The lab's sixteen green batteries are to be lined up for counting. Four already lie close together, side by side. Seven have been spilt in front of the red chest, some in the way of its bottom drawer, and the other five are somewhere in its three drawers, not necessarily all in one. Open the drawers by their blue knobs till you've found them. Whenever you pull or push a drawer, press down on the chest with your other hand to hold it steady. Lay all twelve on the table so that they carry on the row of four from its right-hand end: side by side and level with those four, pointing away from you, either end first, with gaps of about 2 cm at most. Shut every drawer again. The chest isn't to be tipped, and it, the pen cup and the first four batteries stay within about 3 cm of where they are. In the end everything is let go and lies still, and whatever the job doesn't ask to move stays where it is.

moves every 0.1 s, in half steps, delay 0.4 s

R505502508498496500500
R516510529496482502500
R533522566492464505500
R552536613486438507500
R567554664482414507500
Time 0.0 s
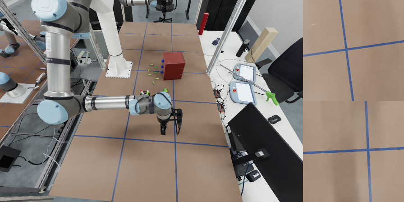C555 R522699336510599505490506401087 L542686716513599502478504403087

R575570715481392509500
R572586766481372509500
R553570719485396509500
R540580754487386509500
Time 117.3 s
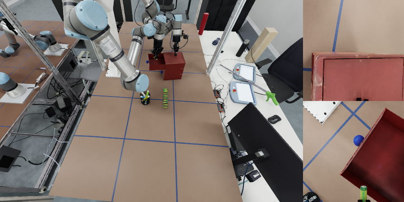C555 R511686494492599493576511564008 L560700524504590457509457410008

hold
hold
hold
hold
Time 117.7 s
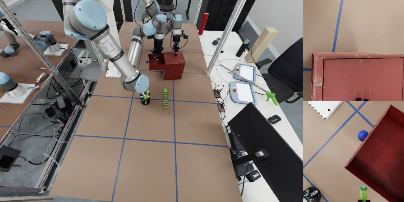C555 R511684491492599493574510566008 L560700524504590457509457410008

R504504498
R517520489502494500492
R534542474504488500492
R557572452504480498492
R575600427506470498492
R589626398506462496492
R599648367506454496492
R601666337506450496492
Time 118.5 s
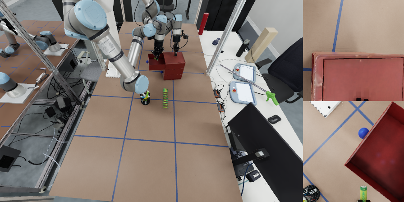C555 R513686489493600493573510568008 L560700524504590457509457410008

R577630364506460496492
R571636341506458496492
R564640317506454496492
R557652284506448494492
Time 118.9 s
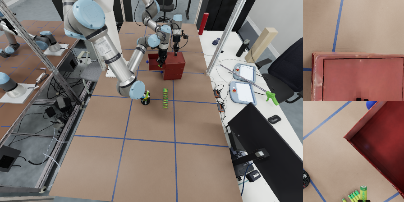C555 R523700478496600495562507578008 L560700524504590457509457410008

R542620321504458496492
R529620304504458494492
R514614295504458494492
R501614277504456494492
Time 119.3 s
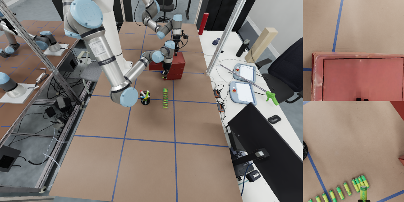C555 R533717459498600496546504589008 L560700524504590457509457410008

R488606274502456494492
R479592289502460494492
R476574321502466494492
R477554367502474496492
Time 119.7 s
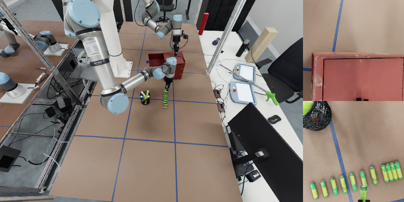C555 R537732435501600498529502596008 L560700524504590457509457410008

R484534415500484498492
R489520451500490498492
R494510474
R497506488
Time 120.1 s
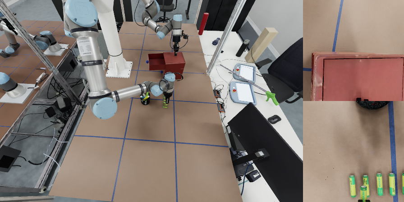C555 R536744410504600499513500599008 L560700524504590457509457410008

R500504494
hold
hold
hold
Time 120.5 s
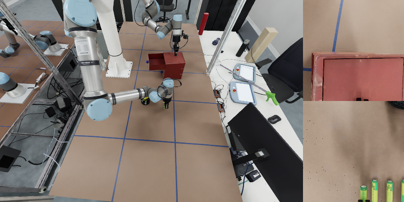C555 R534747402505600499507500600008 L560700524504590457509457410008

hold
hold
hold
R500510502
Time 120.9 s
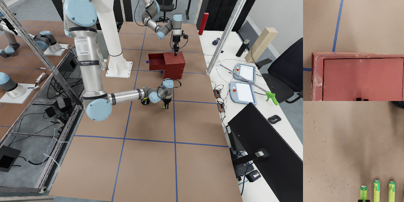C555 R534747401506600499507500600008 L560700524504590457509457410008

R498522504
R498526504
R498532506
R498534504
R498528504
R500522504
R500514504500500500514
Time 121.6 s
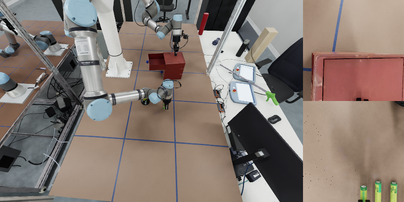C555 R534749401506600499507500600008 L560700524504590457509457410008

R500510502500500500508
R500506502500500500508
R498502502500500500508
R498474502
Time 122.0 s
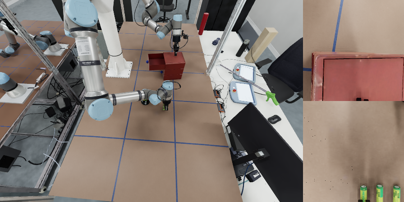C555 R534752401506600499507500600008 L560700524504590457509457410008

R498446504
R490408523
R481378541500498498500
R468362566502496496500
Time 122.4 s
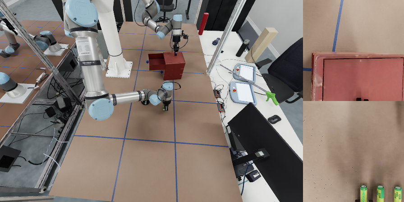C555 R534753401506600499507500600016 L560700524504590457509457410008

R458354585502494494500
R451350598501494492500
R461386577500496494500
R457388581500496494500
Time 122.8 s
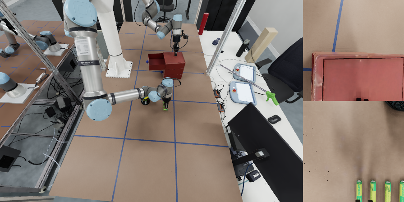C555 R533744404506600499507500600016 L560700524504590457509457410008

R456386585499496492500
R450374596499496492500
R447364604499494492500
R457394581500496494500
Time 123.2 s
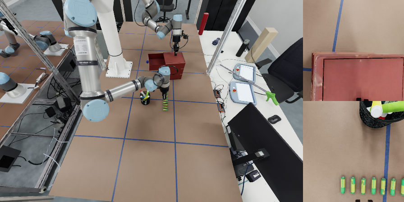C555 R528727414509600500504500600016 L560700524504590457509457410008

R458390583502496494500
R456386587501496492500
R452374595501494492500
R449362604499494492500
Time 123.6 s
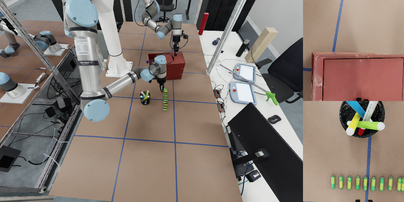C555 R523713424512599500503500600016 L560700524504590457509457410008

R459392581500496494500
R458390583500496494500
R459394579500496494500
R458392583499496492500
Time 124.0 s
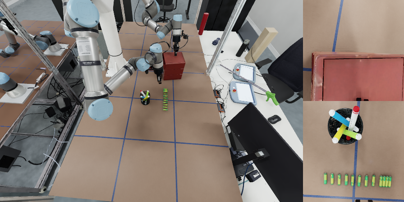C555 R518699435515599500501500600016 L560700524504590457509457410008

R466416564502496494500
R475442544
R486466525
R491484513
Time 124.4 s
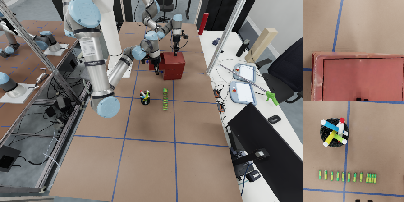C555 R513685445517598500499500600016 L560700524504590457509457410008

R494492506
R496496504
R498498502
hold
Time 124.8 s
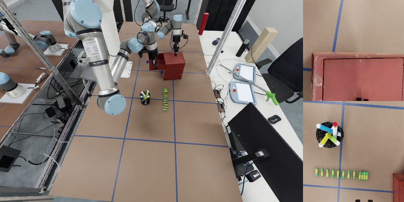C555 R510677451520598501498499600016 L560700524504590457509457410008

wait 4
R497506514498500500500
R489524547496498498500
R479552596494496496500
R458578653491494493500
R432598707491492491500
R438580675493494490500
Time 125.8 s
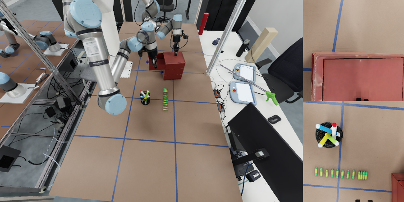C555 R510676452520598501498499600016 L560700524504590457509457410008

R412580703497492488500
R389572716501492488500
R406554675503494490500
R388548682505494490500
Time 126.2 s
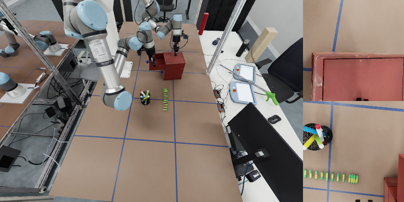C555 R506684468522598498495503600016 L560700524504590457509457410008

R387536666507496489500
R401528639507496491500
R427518599506498494500
R454510561
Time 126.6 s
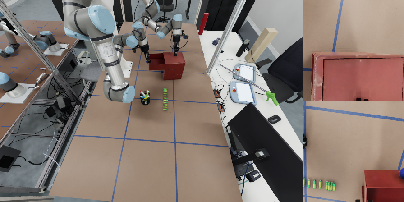C555 R494693492527596499492503600016 L560700524504590457509457410008

R474506532
R487504515
R494502506
R498502504
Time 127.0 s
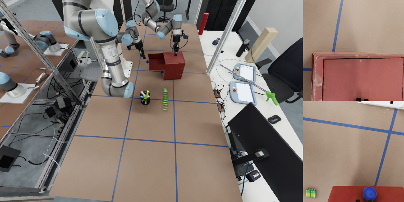C555 R483697509530595502491501600016 L560700524504590457509457410008

hold
hold
hold
hold
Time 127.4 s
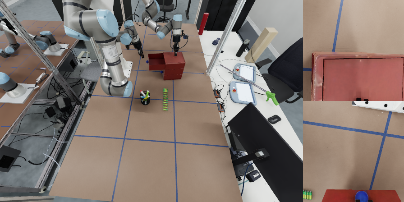C555 R481697512531595503491500600016 L560700524504590457509457410008

R500514500
R502526500
R502536500
R502544498
R502544498
R502544498
R502546498
R502548500
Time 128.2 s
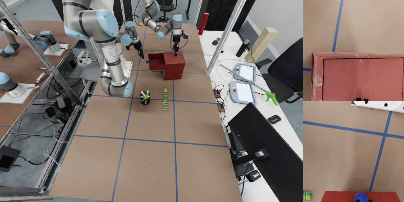C555 R481699512531595503491500600016 L560700524504590457509457410008

R502550500
R502546500
R508538499
R516530499
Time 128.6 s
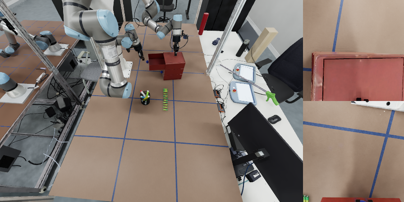C555 R481705512531595503491500600016 L560700524504590457509457410008

R526520500502500496500
R538512501502500494500
R544506501501500490500
R550504503501500488500
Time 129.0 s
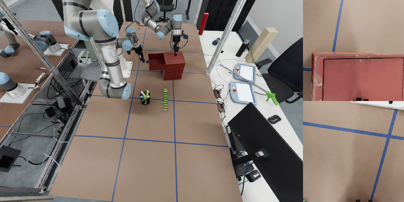C555 R481710513531595503491500600016 L560700524504590457509457410008

R552502502501500486500
R554500502501500486500
R544500501501500488500
R544498501501500488500
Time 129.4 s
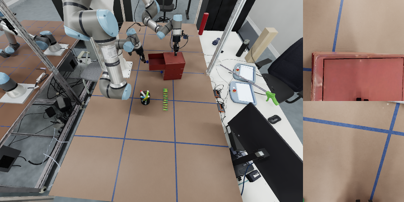C555 R485712513533594503491500600016 L560700524504590457509457410008

R544498503501500488500
R548498503501500486500
R550498503501500486500
R552498504501500486500
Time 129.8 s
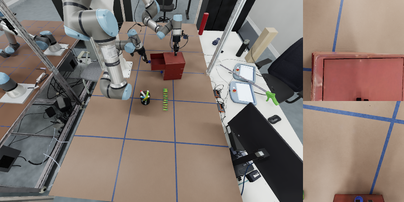C555 R491712513538592503491500600016 L560700524504590457509457410008

R554498504503500486500
R544498503501500488500
R544498503501500488500
R544498503501500486500
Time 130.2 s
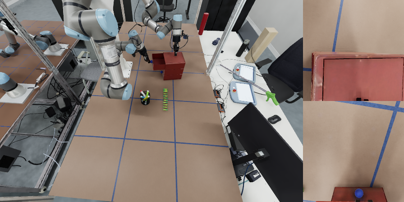C555 R496712514543590504490500600016 L560700524504590457509457410008

R548496503501500486500
R550496505503500486500
R552496504503500486500
R554496504503500486500
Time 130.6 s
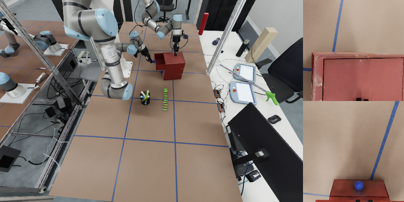C555 R501712514547588504490500600016 L560700524504590457509457410008

R544498503501500488500
R544498503501500488500
R544498503501500486500
R548496503501500486500
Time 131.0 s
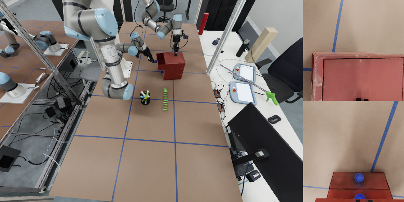C555 R507712515552585505490500600016 L560700524504590457509457410008

R550496505501500486500
R552496504501500486500
R554496504503500486500
R544496503501500488500
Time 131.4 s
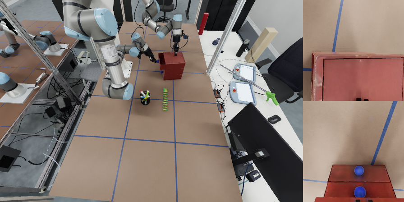C555 R512712515557582505490500600016 L560700524504590457509457410008

R540496501501500490500
R534498502502500494500
R528498500
R524498500
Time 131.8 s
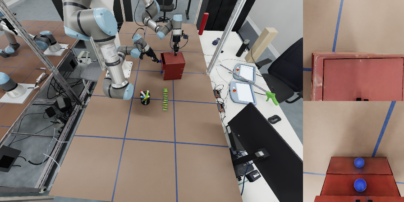C555 R518712516561579506490500600016 L560700524504590457509457410008

R518498501
R512498499
R508498499
R504498500
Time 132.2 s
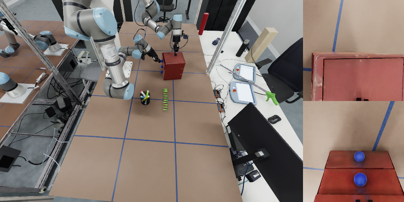C555 R522712516564577506490500600016 L560700524504590457509457410008

R496506498500500500528
R488516497500500500528
R486518497500500500528
R486530497500500500528
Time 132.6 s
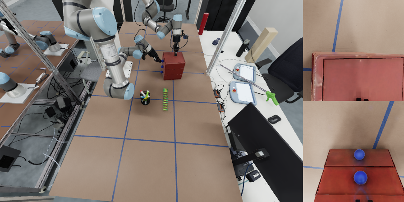C555 R523712516564577506490500600016 L560700524504590457509457410008

R492536499500500500514
R496542498
R498546498
R500550498
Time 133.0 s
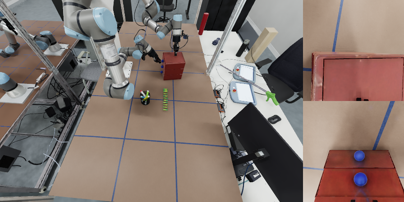C555 R522713516564577506490500600037 L560700524504590457509457410008

R500550498
R500550498
R508548499
R518544501
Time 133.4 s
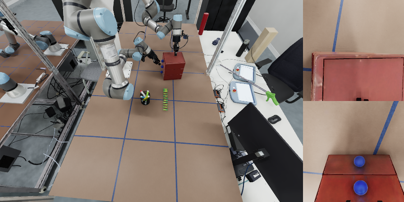C555 R521718516564577506490500600044 L560700524504590457509457410008

R524540500
R528536502
R530526502
R530518502
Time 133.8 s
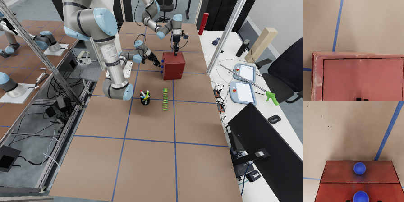C555 R522724516564577506490500600044 L560700524504590457509457410008

R522512500
R518506499
R512502499500500500460
R508500499500500500460
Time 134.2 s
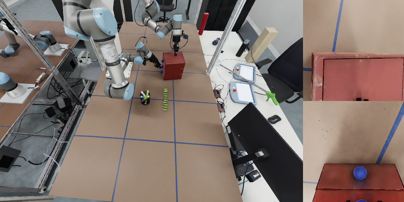C555 R524729517564577506490500600044 L560700524504590457509457410008

R506498500500500500460
R504498500
R502498500500500500470
R502498500500500500472
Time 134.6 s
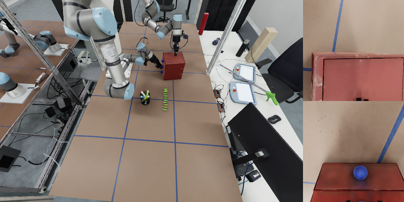C555 R526730517564577506490500600044 L560700524504590457509457410008

R502498500500500500472
R502498500500500500472
R490498499
R478498498
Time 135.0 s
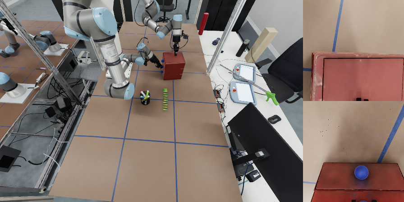C555 R527730517564577506490500600028 L560700524504590457509457410008

R466498496
R458498495
R453498493
R451498493
R458498495
R458498495
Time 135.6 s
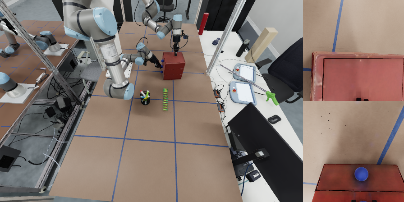C555 R525730516564577506490500600028 L560700524504590457509457410008

R456498495
R454498495
R451498493
R451498493
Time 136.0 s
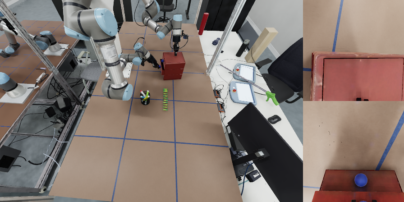C555 R519730516563577506490500600028 L560700524504590457509457410008

R451498493
R458498495
R458498495
R456498495
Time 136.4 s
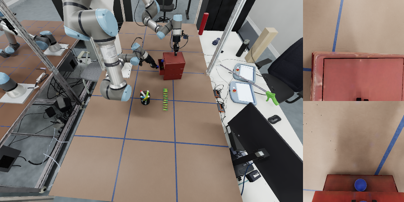C555 R514730515563577506490500600028 L560700524504590457509457410008

R453498493
R451498493
R453498493
R455498493
